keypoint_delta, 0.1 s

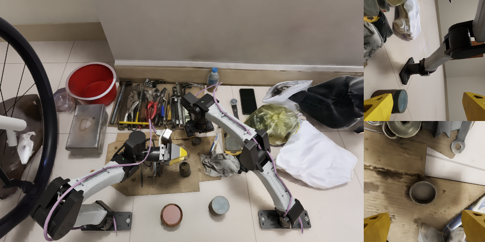R 66 913 472, -4 100 3, 95 3 30, 67. L -8 782 307, 99 15 0, 15 -98 -16, 67. Camera 994, -1 86 51, 100 1 0

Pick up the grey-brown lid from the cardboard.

R500503498507501500498499498 L482494521492472515514467489
